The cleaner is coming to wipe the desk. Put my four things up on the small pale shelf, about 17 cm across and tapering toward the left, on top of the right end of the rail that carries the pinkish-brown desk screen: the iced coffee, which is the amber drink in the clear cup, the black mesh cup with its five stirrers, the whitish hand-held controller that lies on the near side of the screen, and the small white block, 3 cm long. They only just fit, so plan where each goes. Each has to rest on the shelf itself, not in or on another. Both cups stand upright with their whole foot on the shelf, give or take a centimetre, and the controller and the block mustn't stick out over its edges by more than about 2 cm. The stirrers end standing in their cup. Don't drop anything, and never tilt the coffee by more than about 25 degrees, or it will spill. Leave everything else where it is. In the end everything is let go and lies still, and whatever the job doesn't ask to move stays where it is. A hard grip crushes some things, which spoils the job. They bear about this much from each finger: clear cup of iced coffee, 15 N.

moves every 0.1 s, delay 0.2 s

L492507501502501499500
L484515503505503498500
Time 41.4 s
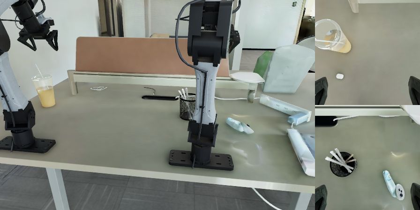C523 R557533468508585552599499487098 L388535492509588547599499483098

L470528505512507494500
L464532509520513491500
L460533514529519487500
L462529521536525486500
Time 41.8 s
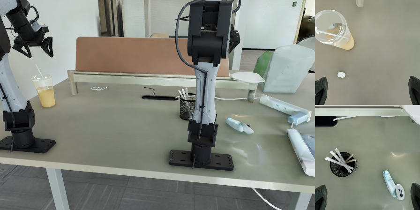C523 R557533468508585552599499487098 L377547490512587548599493487098

L465527526541528484500
L467525528543529483500
L469527531543527481500
L470528532542525481500
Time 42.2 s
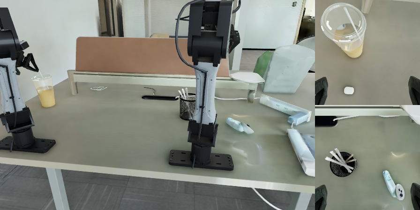C523 R557533468508585552599499487098 L361562492535568565594479472098

L481524533537520484500
L487517533533515487500
L497502529527509492500
L502496525522505493500
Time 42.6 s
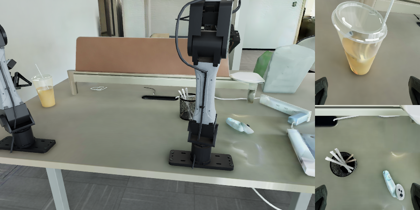C523 R557533468508585552599499487098 L351578500560540570580471448098

L506490516515503495500
L504489510511501495500
L501490505507500495500
L501491504505500495500
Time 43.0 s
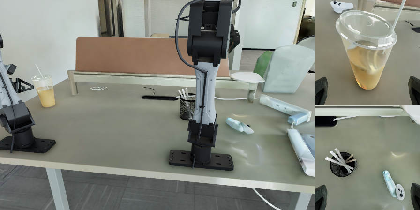C523 R557533468508585552599499487098 L351579504564529571577477440098

L501492503504500495500
L501492503504500495500
L501493502503500495500
L501495501501500496500
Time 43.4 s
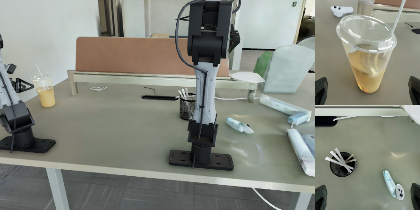C523 R557533468508585552599499487098 L351578505564526572577479440098

L501497500
L501498499
hold
hold
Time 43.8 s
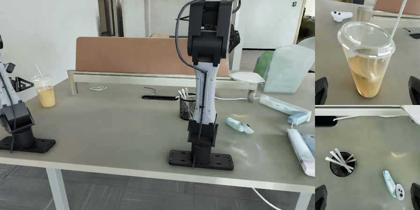C523 R557533468508585552599499487098 L351577505565522573576477439098

hold
hold
L506504507
L512507514
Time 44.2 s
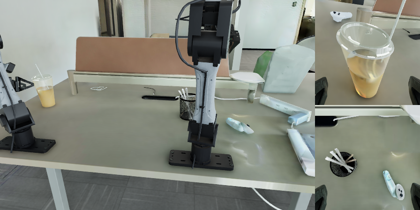C523 R557533468508585552599499487098 L352577505565522573576476439098

L520508522
L523504527
L518497531503498503500
L513494533504497504500
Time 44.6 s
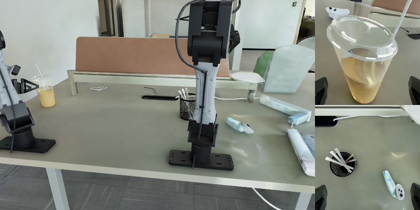C523 R557533468508585552599499487098 L358581509567523570574472438098

L507495529503496504500
L503495525503495505500
L498494517502495505495
L495494510502495505495
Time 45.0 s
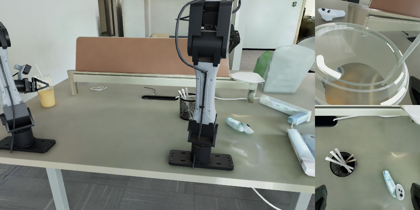C523 R557533468508585552599499487098 L364582517568521570573472438098

L494494506502496505495
L495495504502496506495
L496496503502497506495
L497496502502497506495
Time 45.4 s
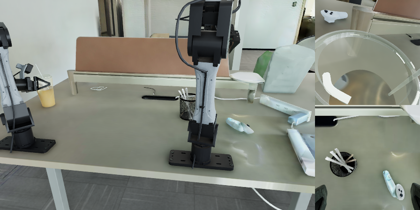C523 R557533468508585552599499487098 L364581519567521571574472439090

L498496502502498505495
L498498501502498503495
L498499502501499502495
L499500501501500501495
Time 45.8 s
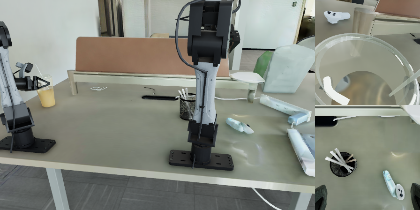C523 R557533468508585552599499487098 L364580520565523573576476440084

L499500501500500501495
L499500501500500501495
L499500501500500500495
L499500501500500500495
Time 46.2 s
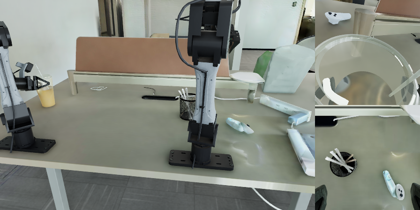C523 R557533468508585552599499487098 L364580520564523573576476440079

L499500501500500500495
L499500501500500500508
hold
hold
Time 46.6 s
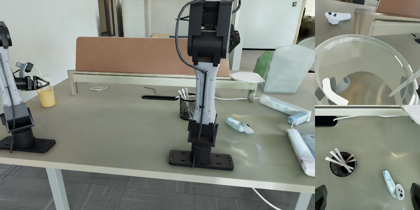C523 R557533468508585552599499487098 L364580520564523573576476440078

hold
hold
hold
hold
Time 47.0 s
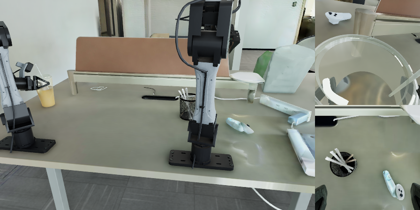C523 R557533468508585552599499487098 L364580520564523573577476440078

L504491499
L508482498
L524472493501503500500
L540463488501506500500
L558461482502511498500
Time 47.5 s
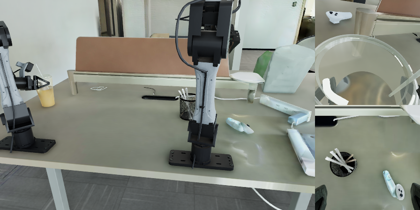C523 R557533468508585552599499487098 L364579520563526573578477442078

L568467477501514496500
L571478475499515495500
L571485474497516495500
L569486475498517495500
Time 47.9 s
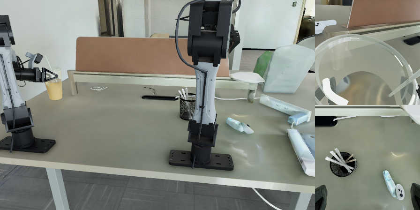C523 R557533468508585552599499487098 L384569516571525565570481431078

L568486476499517496500
L568487476499518496500
L568487476500519496500
L567487478501519497500
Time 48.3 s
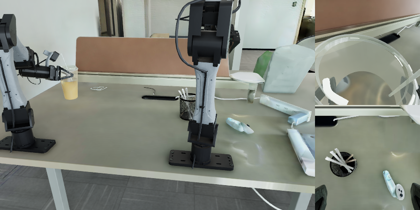C523 R557533468508585552599499487098 L407567509583526550555477420078

L566487478502519497500
L565487478502519497500
L565486479502519497500
L565486481502519497500
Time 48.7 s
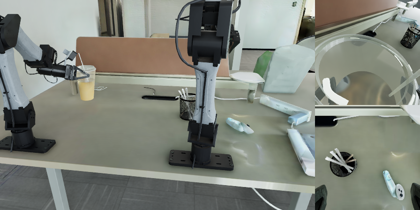C523 R557533468508585552599499487098 L429565502592527530536476410078

L565486485502519496500
L566486488503517496500
L566486488503516496500
L566486488503515496500
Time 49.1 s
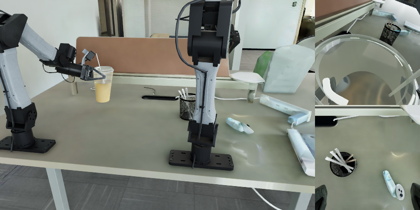C523 R557533468508585552599499487098 L451565494596527509516474405078

L566486489503514496500
L560488491503511495500
L555490492503509495500
L542493495503506495500
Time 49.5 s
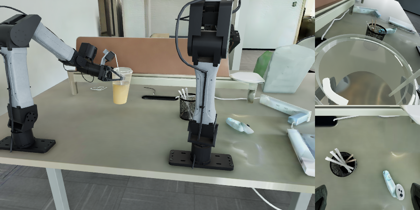C523 R557533468508585552599499487098 L473565489596527492499474403078

L533494498503504495500
L520491502504502495500
L511488503504501495500
L506484504504501494500
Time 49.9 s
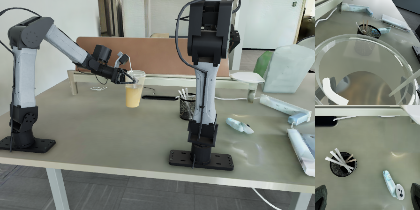C523 R557533468508585552599499487098 L484569486595528486494473404078

L505483504504501494500
L504484503504501494500
L504484503503501494500
L504486502503501495500
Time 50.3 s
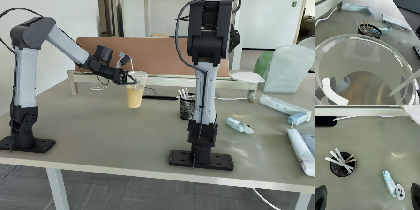C523 R557533468508585552599499487098 L484568486595528487494474404078

L503489501502502496500
L502492499502502497500
L500496498
L499500497
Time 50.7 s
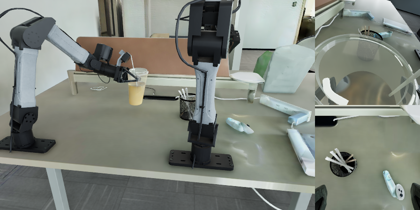C523 R557533468508585552599499487098 L485565487596524488494477403078

L499501497
L499502498
L499502499
L499502499
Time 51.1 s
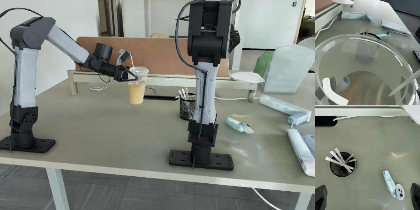C523 R557533468508585552599499487098 L485564487596523487492477403078

L499502499
L499502499
L499502499
L499502499
L499502499
L499513500
L499523500
L499533500
L499538501
L499534501
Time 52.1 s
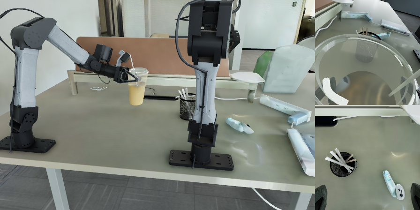C523 R557533468508585552599499487098 L485568487596523486492477403078

L500526502
L500517502
L500512502
L500508502
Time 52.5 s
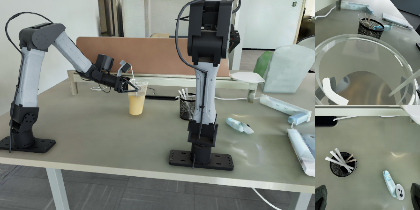C523 R557533468508585552599499487098 L485578486596524486492475404078

L499506502
L499505501
L499505500
L499506500
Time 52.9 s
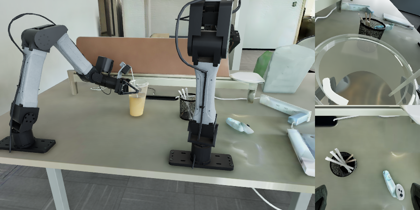C523 R557533468508585552599499487098 L485579487596523486492477403078

L499506500
L499506500
L499504500
L499502501
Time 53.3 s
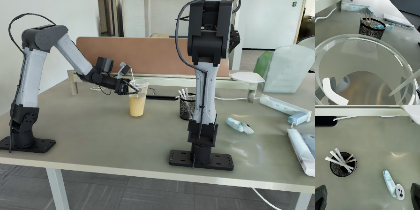C523 R557533468508585552599499487098 L485580486596523486492477403078

hold
hold
hold
L500500500500500500520
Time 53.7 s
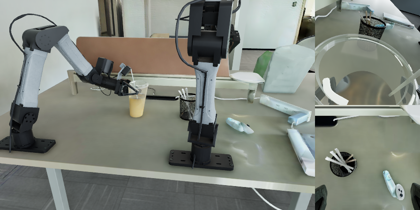C523 R557533468508585552599499487098 L485580487596523486492477403078

L500500500499500500520
L500501500499499501512
L499504501498499502500
L499505501498498503500
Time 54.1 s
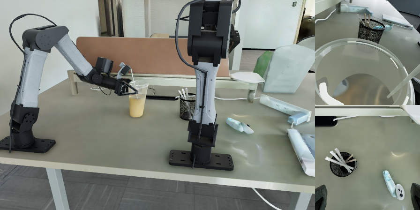C523 R557533468508585552599499487098 L485579486597522486490479403097

L499505501498498503500
L499505501498498503500
L499504501498498502500
L500502501
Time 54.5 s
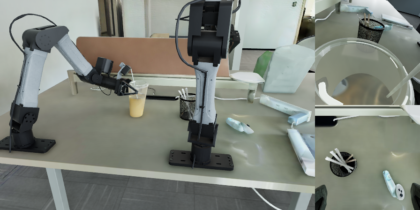C523 R557533468508585552599499487098 L485579486596522485491477403097

hold
hold
hold
hold
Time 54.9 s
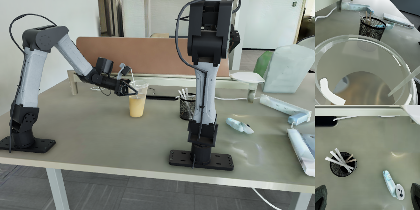C523 R557533468508585552599499487098 L485580487596523487492477403097

hold
hold
L488497500
L477495502
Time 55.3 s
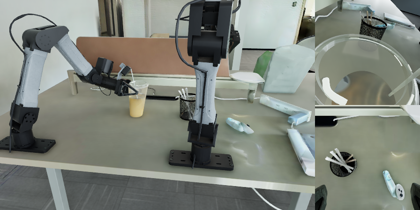C523 R557533468508585552599499487098 L485580487596524487493476403097

L466493502501500500500
L462488499502500499500
L460488493503499500495
L458491490503498502495
L446494489504494504495
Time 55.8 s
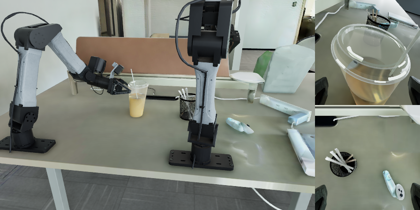C523 R557533468508585552599499487098 L473579489596525493499475403096

L436496488504491506495
L425500486503485509495
L420503485503482512495
L417509485502478515495
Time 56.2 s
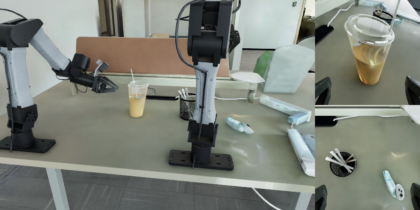C523 R557533468508585552599499487098 L454576487595530506513479403088

L416513485500475518495
L416518483496474519495
L417521481493473519495
L417523479490472519495
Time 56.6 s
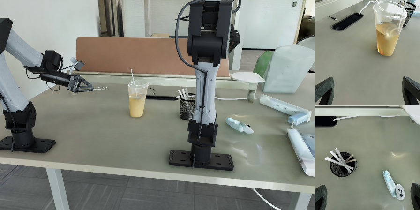C523 R557533468508585552599499487098 L426575486583542536544489411081

L418525476488473518495
L419525476486474516495
L420523477486475514495
L421518480487478513495
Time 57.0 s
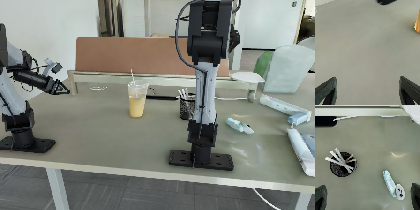C523 R557533468508585552599499487098 L397580484556558559575493435074

L421514484489480512495
L427514487491484510495
L434515489492488509495
L451516493494493507495
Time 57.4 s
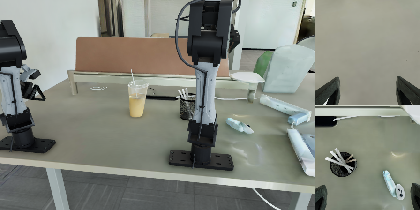C523 R557533468508585552599499487098 L372586480533570563591495458067

L464516498496496506495
L480509501499499505495
L488502503501501504495
L494498503502501503495
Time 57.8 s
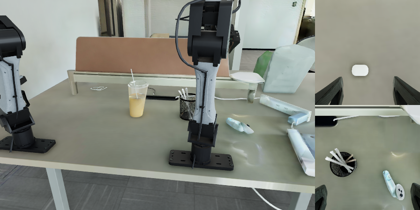C523 R557533468508585552599499487098 L357593477523576560595496469060

L496498502501501501495
L497498501
L498499501
L498498501
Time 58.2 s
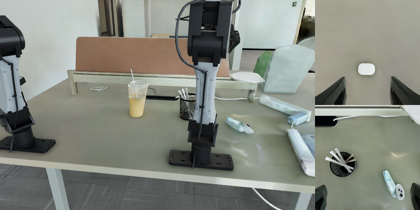C523 R557533468508585552599499487098 L355593478520577561595499469053

L499498501
L500498501
hold
L503500500
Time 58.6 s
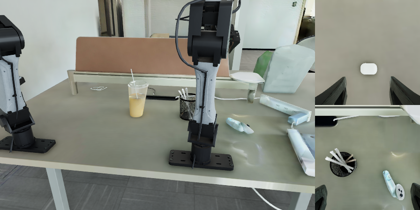C523 R557533468508585552599499487098 L354593478520577561595500469053

L502500500
hold
hold
hold
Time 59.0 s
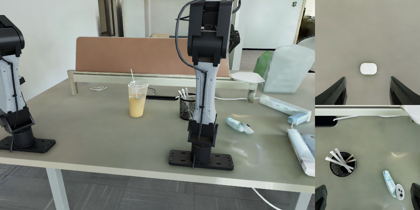C523 R557533468508585552599499487098 L355593478520577561595499469053

hold
L502507503501501500500
L503514506501502500500
L504524510501503500500
L507532511501503499500
L507532511
L504528511
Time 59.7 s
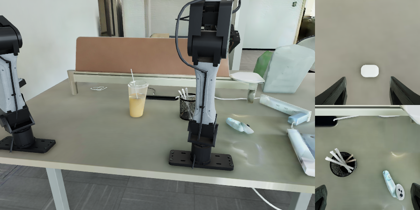C523 R557533468508585552599499487098 L355598480523577560594498466053

L501519510502499502500
L500515509502499502500
L500510505
L501508502
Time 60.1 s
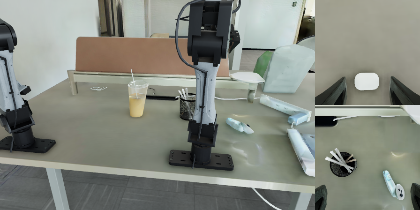C523 R557533468508585552599499487098 L356605483524576560594499465053

L502506499500498500495
L504506498499499500495
L504506497499499499494
L504506497499499499494
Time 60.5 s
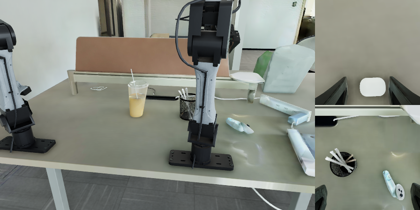C523 R557533468508585552599499487098 L356606484522576561594500465048

L503505498499499499494
L502503499499499500494
L500501500499500500494
L500501499499500501494
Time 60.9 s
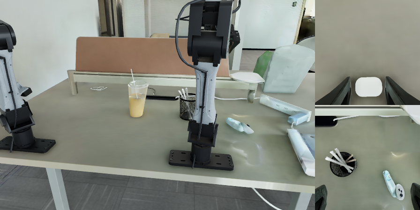C523 R557533468508585552599499487098 L357607483523576561594499466041

L499501499499500501494
L499501499499500501494
L499501499500500501494
L500500499500500500494
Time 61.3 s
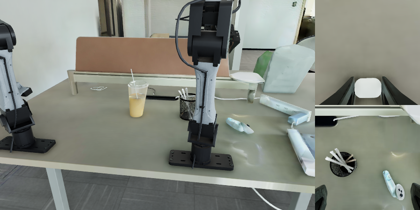C523 R557533468508585552599499487098 L357607483523576561594499466031

L500500500500500500494
L500500500500500500495
L500500499500500500495
L500500500500500500507
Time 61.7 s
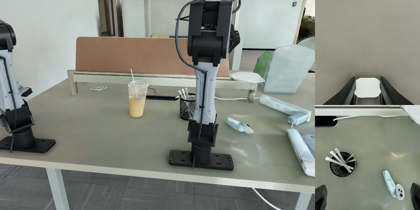C523 R557533468508585552599499487098 L357607483523576561594499466029

hold
hold
hold
L504489498
